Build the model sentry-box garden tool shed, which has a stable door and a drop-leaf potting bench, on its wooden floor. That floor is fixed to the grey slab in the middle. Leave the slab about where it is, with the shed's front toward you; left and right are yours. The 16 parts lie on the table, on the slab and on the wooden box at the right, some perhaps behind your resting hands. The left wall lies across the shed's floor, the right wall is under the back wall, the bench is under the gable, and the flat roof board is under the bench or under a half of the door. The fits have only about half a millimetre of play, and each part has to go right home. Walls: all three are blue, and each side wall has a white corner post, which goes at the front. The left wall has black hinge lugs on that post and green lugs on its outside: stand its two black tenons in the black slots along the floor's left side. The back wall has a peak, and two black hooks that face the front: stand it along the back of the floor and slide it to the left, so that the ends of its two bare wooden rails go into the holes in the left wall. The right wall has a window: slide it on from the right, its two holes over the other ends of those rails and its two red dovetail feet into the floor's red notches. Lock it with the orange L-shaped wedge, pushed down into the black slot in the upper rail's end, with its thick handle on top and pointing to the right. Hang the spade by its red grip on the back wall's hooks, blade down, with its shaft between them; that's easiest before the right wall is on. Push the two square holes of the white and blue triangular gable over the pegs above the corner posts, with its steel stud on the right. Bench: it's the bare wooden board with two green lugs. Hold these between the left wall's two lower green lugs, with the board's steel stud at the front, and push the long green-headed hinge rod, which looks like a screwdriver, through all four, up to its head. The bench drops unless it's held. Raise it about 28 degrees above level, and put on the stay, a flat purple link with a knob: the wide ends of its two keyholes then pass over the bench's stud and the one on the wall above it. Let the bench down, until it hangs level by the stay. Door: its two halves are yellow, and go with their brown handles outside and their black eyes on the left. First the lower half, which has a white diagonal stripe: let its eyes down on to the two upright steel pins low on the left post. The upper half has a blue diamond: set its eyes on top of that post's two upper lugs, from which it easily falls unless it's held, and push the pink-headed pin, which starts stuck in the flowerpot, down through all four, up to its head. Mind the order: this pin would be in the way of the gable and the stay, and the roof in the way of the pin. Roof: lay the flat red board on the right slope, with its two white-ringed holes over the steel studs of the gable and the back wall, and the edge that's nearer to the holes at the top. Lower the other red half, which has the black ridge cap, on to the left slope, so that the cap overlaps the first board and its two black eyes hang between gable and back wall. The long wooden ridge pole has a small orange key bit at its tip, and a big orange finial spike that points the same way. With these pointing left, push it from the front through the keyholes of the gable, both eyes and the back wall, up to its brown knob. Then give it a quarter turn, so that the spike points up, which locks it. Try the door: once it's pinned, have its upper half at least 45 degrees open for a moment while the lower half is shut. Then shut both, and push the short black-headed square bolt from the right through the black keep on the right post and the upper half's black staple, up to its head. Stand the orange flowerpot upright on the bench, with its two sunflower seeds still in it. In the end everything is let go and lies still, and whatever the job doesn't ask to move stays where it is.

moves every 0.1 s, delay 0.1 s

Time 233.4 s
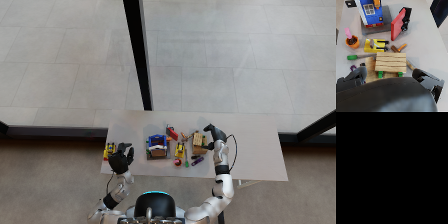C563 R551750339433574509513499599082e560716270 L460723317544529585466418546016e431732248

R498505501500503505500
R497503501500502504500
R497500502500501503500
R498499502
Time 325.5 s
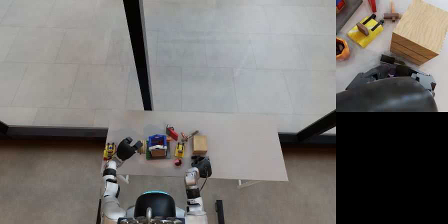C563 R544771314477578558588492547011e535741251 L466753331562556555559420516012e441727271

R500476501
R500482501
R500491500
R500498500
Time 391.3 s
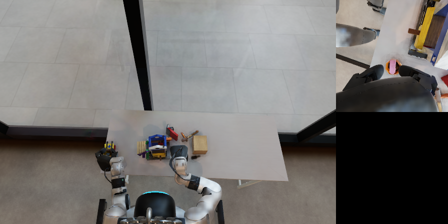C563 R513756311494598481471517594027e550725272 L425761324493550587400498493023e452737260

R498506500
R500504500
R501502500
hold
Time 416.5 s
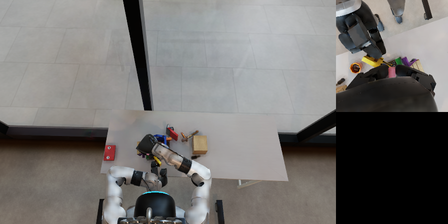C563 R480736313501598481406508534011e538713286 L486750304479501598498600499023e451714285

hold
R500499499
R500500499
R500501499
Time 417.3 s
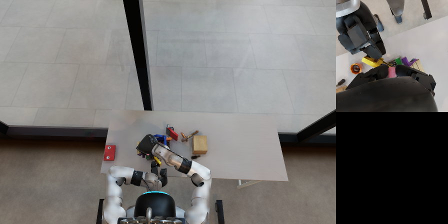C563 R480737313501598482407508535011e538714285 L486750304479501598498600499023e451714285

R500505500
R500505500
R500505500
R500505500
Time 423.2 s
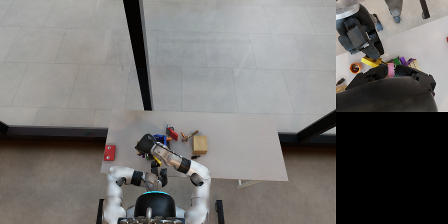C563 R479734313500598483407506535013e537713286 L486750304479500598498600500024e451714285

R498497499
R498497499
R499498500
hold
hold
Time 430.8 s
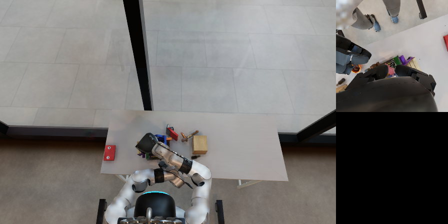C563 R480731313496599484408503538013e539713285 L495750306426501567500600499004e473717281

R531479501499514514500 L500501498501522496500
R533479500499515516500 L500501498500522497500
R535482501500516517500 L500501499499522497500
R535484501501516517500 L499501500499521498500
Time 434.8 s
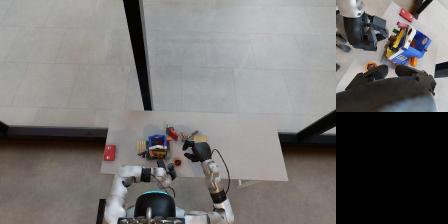C563 R524731315430571509468458585013e561728249 L494751309464507593505600495000e460714285

L502500507
L502500505
L501500502
hold
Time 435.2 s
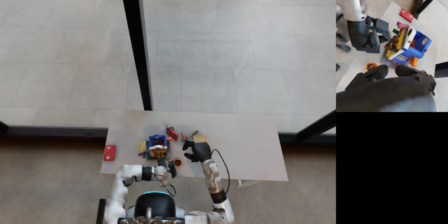C563 R524731315430571509468458585013e561728249 L494751311464507593505600495000e461713286

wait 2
L500500497
L500500494
L500500492
L501501490
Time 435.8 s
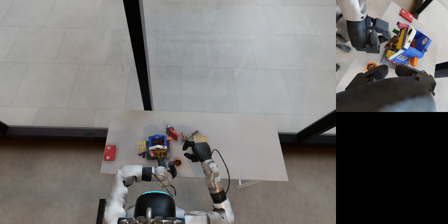C563 R524731315430571509468458585013e561728249 L494751311464505593505600497000e461714286

L501501489
L501501491
L501501494
L500501497
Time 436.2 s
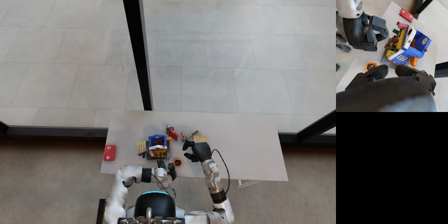C563 R524731315430571509468458585013e561728249 L494750309463504593505600497000e460715285

L500501497
L501501497
L501501498
hold
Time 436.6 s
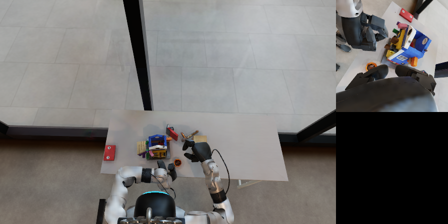C563 R524731315430571509468458585013e561728249 L494751308464505593505600496000e460715285

hold
R494497500500502492521 L496499499498499499500
R487494500501504485521 L493497499497498497500
R486496501502506478518 L491496498495497496500
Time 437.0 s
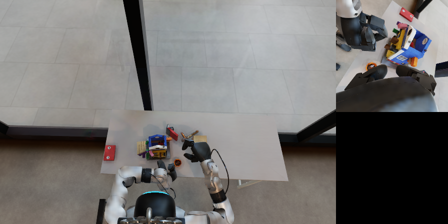C563 R523731315434574510467459585019e561727250 L494750308463507593506600495000e460715285

R489501500502507477512 L491496497495496496500
R493506500502507477508 L491497497495496495500
R494508500502507477506 L491497497495496495500
R497511501502507477505 L491497497495495494500
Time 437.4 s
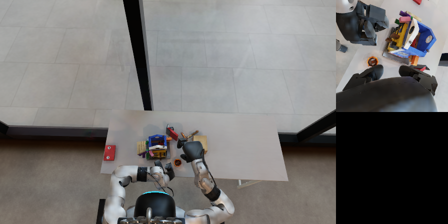C563 R518730315456589515462467586029e561725258 L490749307459514590511599489000e456715285

R499512501502507477505 L492497497494495494500
R502516501502507477505 L490497496493494493500
R503517502502508476505 L488497496492493492500
R505521502502508476505 L485496494490490489500
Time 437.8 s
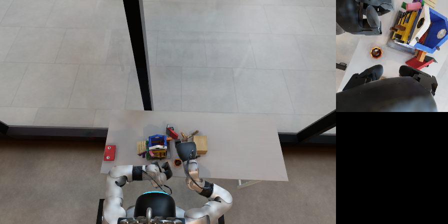C563 R517734315483597518459476588030e559723265 L486749306454523586518597483000e451714285

R506522502503507477500 L484495493488488487500
R509525502503506477500 L484494493487487485500
R510525503504506476500 L484494493487487484500
R512527503504506476500 L485494494488486484500
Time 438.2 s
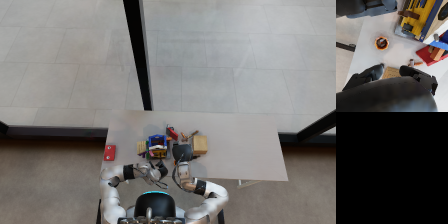C563 R520744315514597519461488591030e555724268 L479747305446543572536589474000e442713282

R514529504504506476500 L486493494489486484500
R517532504504506476500 L487493495490486484500
R518535503503505477500 L486492496491486484500
R513525503503503483500 L492494498494490488500
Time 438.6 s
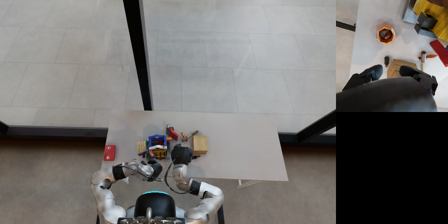C563 R524754316538591519465495594030e551728267 L473745303443559558553579471000e435712279

R514524503503503485500 L492493499494490488500
R516527503504503484500 L491494498494489487500
R513524502503502487500e488505503 L491494499495490490500
R513521504503501489500e490503504 L492493500495489488500
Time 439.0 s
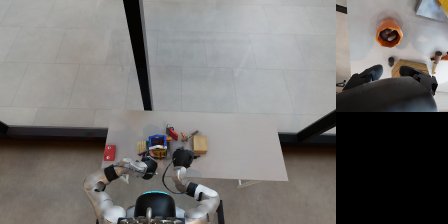C563 R529764316554582518469500595030e548731266 L469744302445570545567569474000e429711276

R515522504501501492500 L490492500495487486500
R512517501500502495500 L484492501494484484500
R506508501 L486490503495484483500
L486490505496483483500
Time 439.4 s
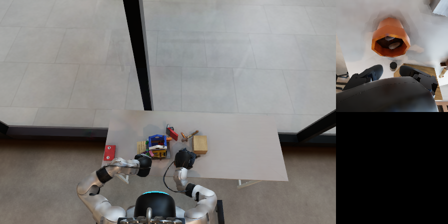C563 R534770316561577518470502595030e545733266 L465742302450581532580557481000e424710271

R498500501 L484490506497481483500
R498500501 L483490507498481484500
R498500501 L483489508500481484500
R498499501 L483489509501481484500
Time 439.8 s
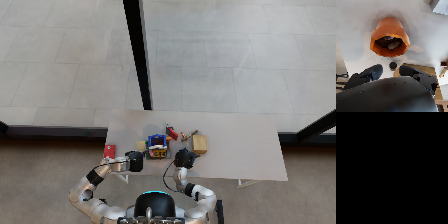C563 R534770317561577518470501596030e545733266 L459739303460590518591541497000e419708265

Re499497505 L482489510502480485500
Re499497506 L481488512504480485500
L481488512505480486500
R502502499 L481488512507480487500
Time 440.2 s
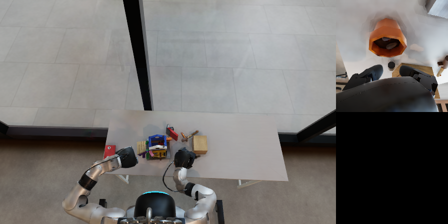C563 R533770317561577519469500595030e545732267 L453737306473595512595525518000e416706259

L483489512507482489500
L486490510507486491500
L490491509507488493500
L490492508507489494500
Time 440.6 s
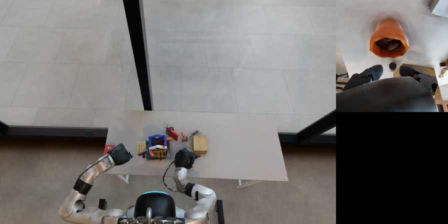C563 R533770317562577518470501595030e544732267 L448735308482598513592512537000e414706254

L491492508507490495500e497495491
L491493507507491496500e497495492
L494496507510488495500
L497499508512485494500
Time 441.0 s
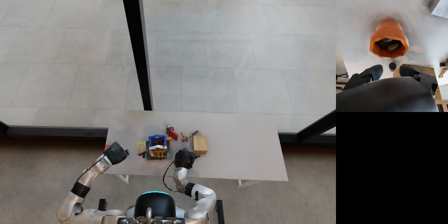C563 R533770317562577518470501595030e544732267 L445734310487598517588503548000e413706251

L498497508511488496500
L497495507507494499500
L497496503504498501500
L497498502
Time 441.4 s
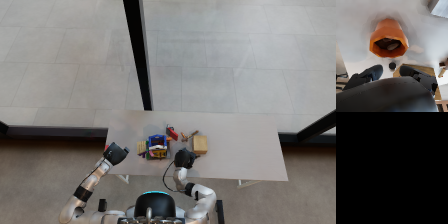C563 R533770317562577519470501595030e544732267 L445734311490597524582494557000e414709248

L497498502
L498498501
L498498501
L498499501
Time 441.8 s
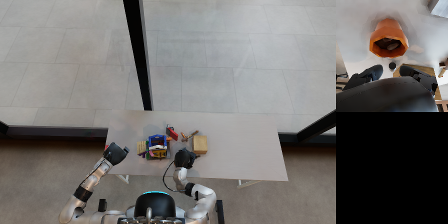C563 R533770317562577519470501595030e544732267 L445734312490596525581494558000e414709248

hold
hold
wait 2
R504503501
R506506502
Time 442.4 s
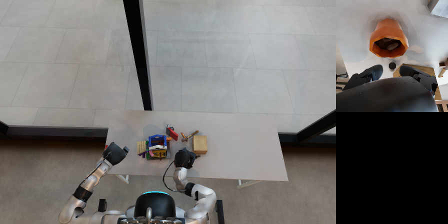C563 R533770317562577519470501595030e544732267 L445734312490596525581494558000e414709248

R507507501
R507508500
R505508500
R504508501
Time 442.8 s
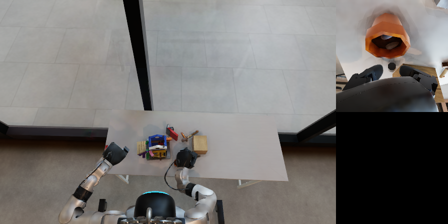C563 R536772318562576519470500595030e545733266 L445734312490596525581494558000e414709248

R503507501498500501500
R503507500
R502506499
R502504498
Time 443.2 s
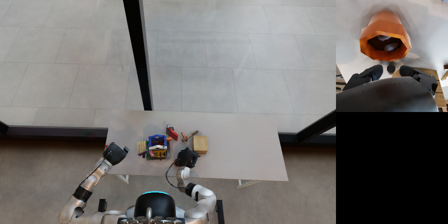C563 R537774319561577519469501595030e544733266 L445734312489596525581494558000e414709248

R500503499
R500503498
R500502498
R501502498
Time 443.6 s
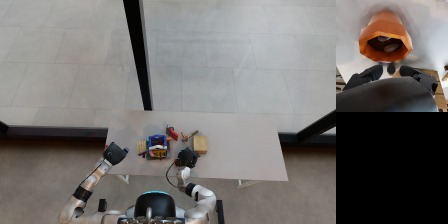C563 R537774319561577519469501595030e544733265 L445734312489596525581494558000e414709248

R500502499
hold
R500501499499501500468
R500501499499501500468
R500501499499500500477
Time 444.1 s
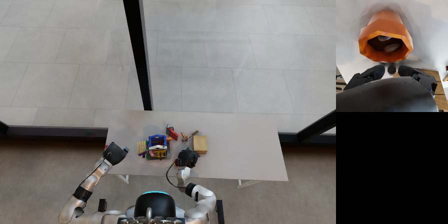C563 R538774318562577518470501595019e544733265 L445734312489596525581494558000e414709248

R499500500500500500490
R499500500500500500490
R499500500500500500490
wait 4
R498496500
R497492500
R494484500
